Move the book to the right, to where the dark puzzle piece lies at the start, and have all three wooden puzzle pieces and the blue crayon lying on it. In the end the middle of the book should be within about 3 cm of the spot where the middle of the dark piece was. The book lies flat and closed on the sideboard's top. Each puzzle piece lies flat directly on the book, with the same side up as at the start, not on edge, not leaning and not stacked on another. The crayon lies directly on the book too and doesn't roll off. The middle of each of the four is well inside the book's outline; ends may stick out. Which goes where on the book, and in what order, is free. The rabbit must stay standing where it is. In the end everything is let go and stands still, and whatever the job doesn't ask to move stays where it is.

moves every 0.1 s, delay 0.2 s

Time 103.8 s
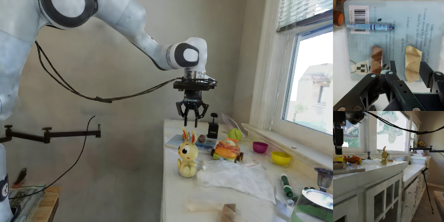C508 R531541443503600498406503534041e428456380

R487459419502500503500
R484460419502499503500
R483461420502499503500
R483467420502499503505
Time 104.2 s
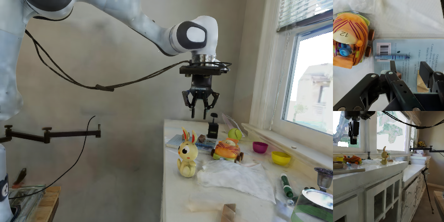C508 R534529419503600498407503536041e422452374

R484473420503499503505
R485483419503499503500
R486491418504499503500
R486497419504500503500
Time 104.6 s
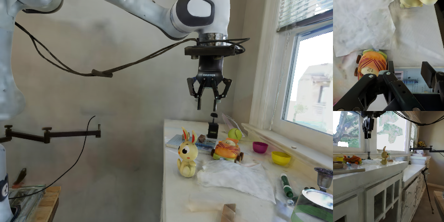C508 R535519392503600497407504537046e416449369

R487500420504500503500
R488506422504499502500
R489511423505499502500
R490523428505499502500
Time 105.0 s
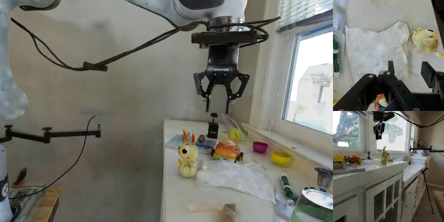C508 R535518365501600496408503539046e414448364

R493534432505499501500
R497545441505499500505
R500552448505499499505
R500547462505499499500
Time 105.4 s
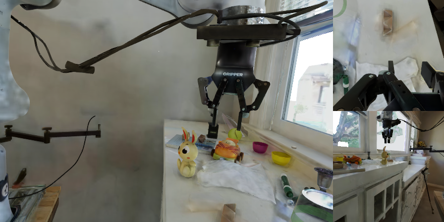C508 R533525340499600496408501540048e416448360

R500539472505499498500
R500523487505499498500
R499511498504499497500
R498502504504498497500
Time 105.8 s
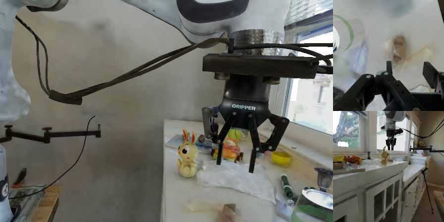C508 R534539327498600497409499541051e419450357

R497499506504498497500
R496499507504498498500
R496499507504499498500
R495499505503499498500
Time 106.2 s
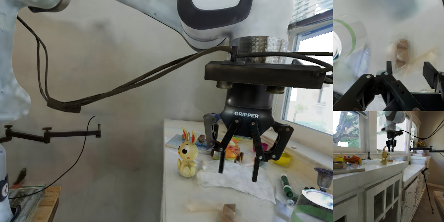C508 R535540327498600497408500540051e420451356

R495499503
R495499501
R497499501
hold
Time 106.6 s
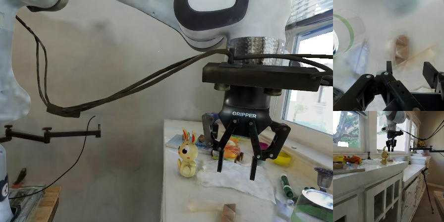C508 R534539328500600500408500540051e419450357

hold
hold
hold
hold
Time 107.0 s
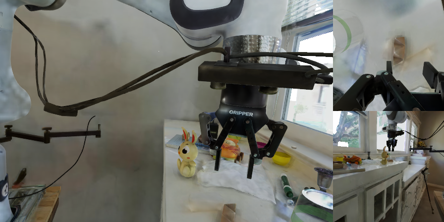C508 R533539329500600500408500539051e418450357

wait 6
R501501499
R501501499
R501500499
hold
hold
hold
R503509501
R504518504
R504531505
R502541505
R499542503
R497539502
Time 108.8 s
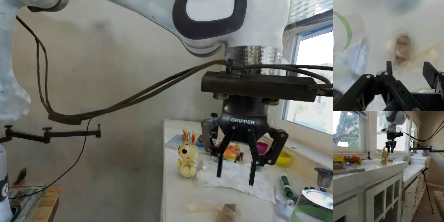C508 R535546329501600500408501539051e421451356

R496531501
R495525501
R495519502
R495516502
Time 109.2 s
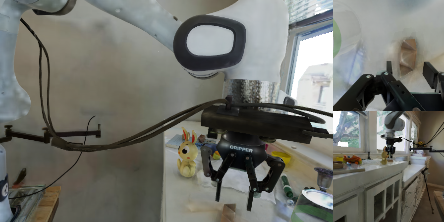C508 R536557329500600500408500539051e424453356

R495513502
R495512502
R495510502
R495509502
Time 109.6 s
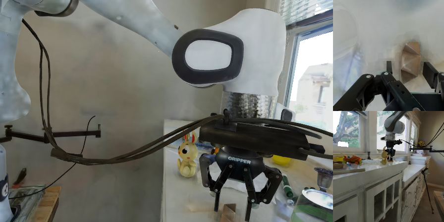C508 R536561330500600500408500538051e425453355

R495506502
R495504502
R495502502500500500460
R495502502500500500460
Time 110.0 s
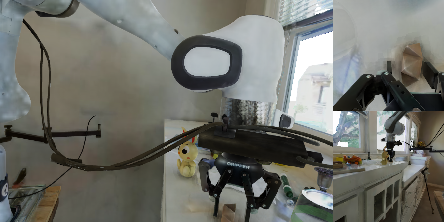C508 R536563330500600500408500538051e426454355

R496501501500500500460
R496500501500500500462
R495501501500500501471
R495501501500500501478
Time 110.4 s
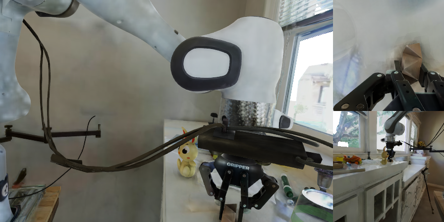C508 R536563330501600500408501538023e426454355

R496501501500500501478
R496501501500500501478
R496501501
R497501501
R497501501
R498501500
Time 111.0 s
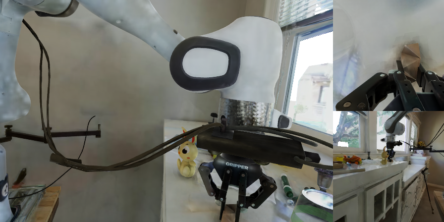C508 R535563330500600500408500538023e425454356

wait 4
R499489500
R499477500
R499454504
R500432508
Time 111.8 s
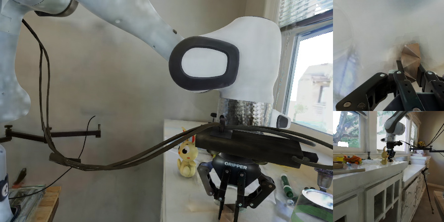C508 R534563330499600500408499539023e424453356

R501416522
R500409534
R498411547
R497415554500499498490
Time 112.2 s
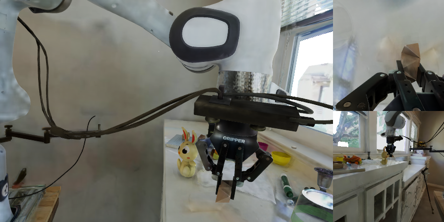C508 R532545335499600500408499539023e418450358

R496429564
R495441570
R493459578500499499490
R492473583
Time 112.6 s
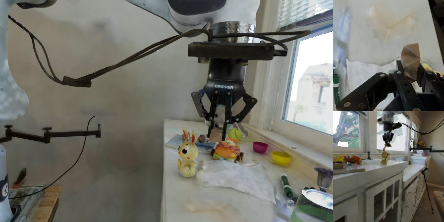C508 R530525354500600500408500538023e411447363

R492483585500499500490
R491489586
R490497585500499500490
R489503584
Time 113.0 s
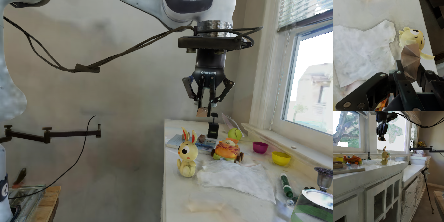C508 R526521381500600500407499537023e407446367

R490515581
R493525578500499499490
R498534576
R501540575500499497490
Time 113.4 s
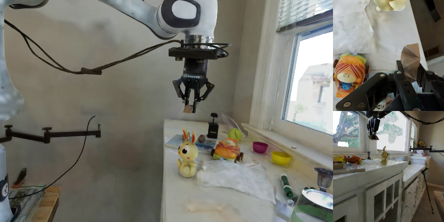C508 R520525407497600500407498536023e408446371

R504543566500499497490
R506544558500499496490
R509541541500499496490
R511538528500499496490
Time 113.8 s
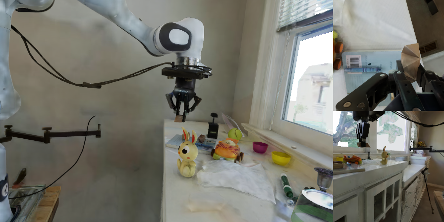C508 R516539429497600500406497535023e412448375

R513532516500500496490
R514526509500500496490
R514519505500500496490
R513515504501500496490
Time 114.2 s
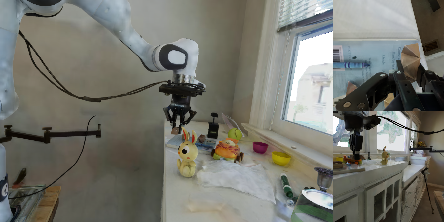C508 R516552435497600500406497535023e417450378

R513510504501499496490
R513507504501499496490
R513504504500499496490
R514502504500499496490
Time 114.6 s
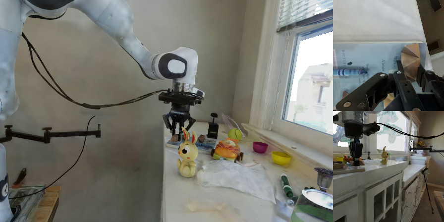C508 R515558435497600500406497535023e419451378

R514499504500500496490
R514499504501500496490
R514499504501500497490
R513499504501499497490
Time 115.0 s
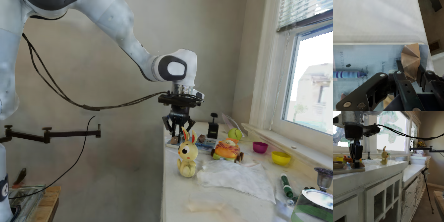C508 R516559435497600499406498535023e420451378

R513499504501499497490
R513499504501499497490
R512498503500499497490
R510498502
R508498502
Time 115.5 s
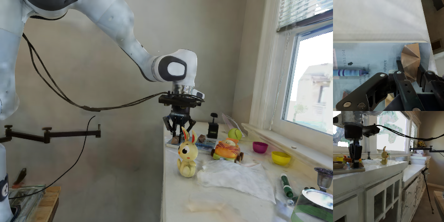C508 R517559436499600500406499535023e420452378

R506498502
R505498502
R503498502
R502498501
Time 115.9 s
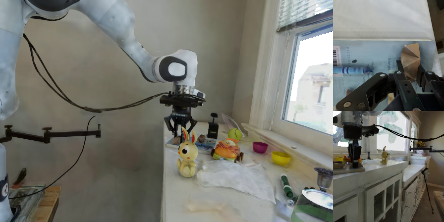C508 R519559436500600500406500534023e421452379

hold
R499498500
R498498499
R497498499
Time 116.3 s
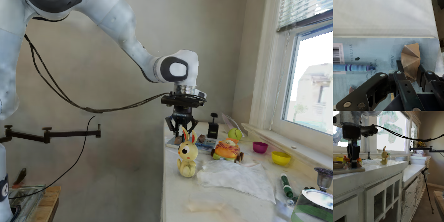C508 R520559436501600500406501534023e421452379

R497499498
R498499498
R498499498
R498499498
R498499498
R498499498
R498499498
R498499499
R498498499
R499498499
R499498499
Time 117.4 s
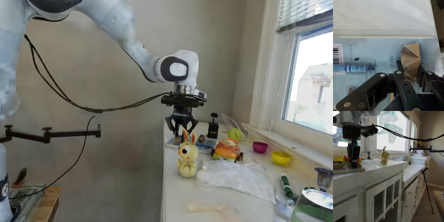C508 R519559436500600500406500534023e421452379

hold
hold
hold
hold
hold
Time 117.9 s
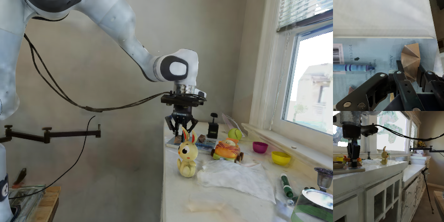C508 R519559436500600500406500534023e421452379

R499501500500500500517
R499501500500500500517
R499501500500500500517
R499501500500500500509
hold
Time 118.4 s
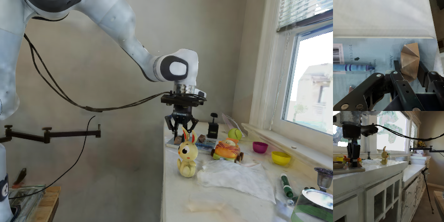C508 R519559436500600500406500534039e421452379

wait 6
R500488500
R500476500
R498454500501500500509
R496435501501500500509
R490423503501500501533
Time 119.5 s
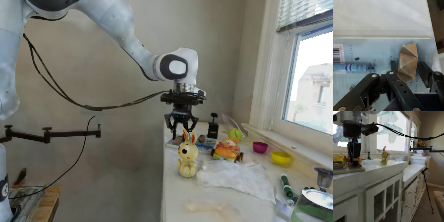C508 R518555435501600499406501534042e418451378

R484419505502500501526
R483431506503500502536
R485445507503500502527
R491468507503499502518
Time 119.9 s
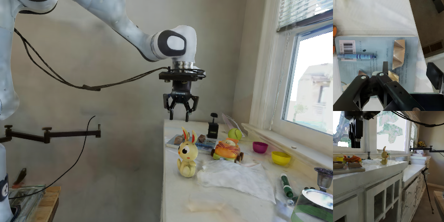C508 R515532434502600497406503535070e411448377

R496486508504499503509
R499497509504499503500
R501501509504499503500
R502501509503499503500
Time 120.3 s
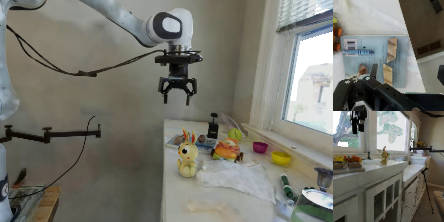C508 R512524434503600497406504535088e407446376

R502501508503499503500
R502501507503499503500
R503500506502499502500
R504499503
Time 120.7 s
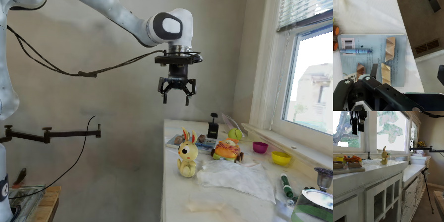C508 R512525435501600499406501535088e407446376

R503498501
R502499501
hold
hold
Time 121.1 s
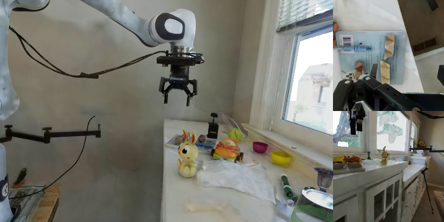C508 R513524436500600500406500534088e409447376

hold
hold
hold
hold
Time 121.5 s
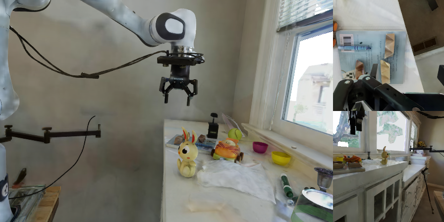C508 R513524436500600500406500534088e409447376

hold
hold
hold
hold
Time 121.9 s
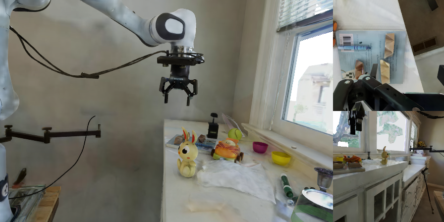C508 R513524436500600500406500534088e409447376

hold
hold
hold
hold
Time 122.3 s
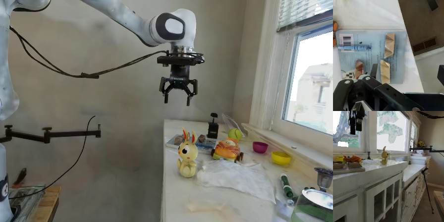C508 R513524436500600500406500534088e409447376

hold
hold
hold
hold
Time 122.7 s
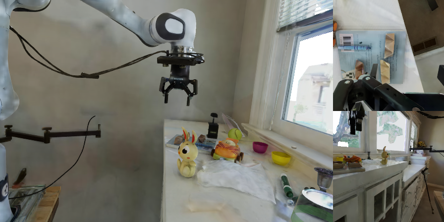C508 R513524436500600500406500534088e409447376

done
